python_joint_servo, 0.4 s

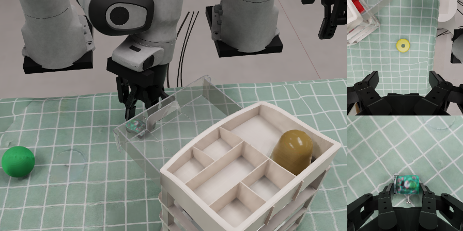R joints 42 7 -6 -161 -70 161 98, 275 -58 28, 25 -21 -95, -64 -76 0, 42. L joints 0 -40 -1 -154 1 112 46, 321 248 300, -5 3 -100, -100 3 5, 85. Camera 843 -58 689, -65 8 -75, 13 99 0
right.servo_j([0.727, 0.127, -0.111, -2.809, -1.214, 2.815, 1.717])
right.gripper.move(0.042)
left.servo_j([-0.002, -0.692, -0.018, -2.693, 0.015, 1.956, 0.794])
left.gripper.move(0.085)

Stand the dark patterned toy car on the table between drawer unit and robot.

right.servo_j([0.735, 0.140, -0.113, -2.802, -1.217, 2.815, 1.723])
right.gripper.move(0.021)
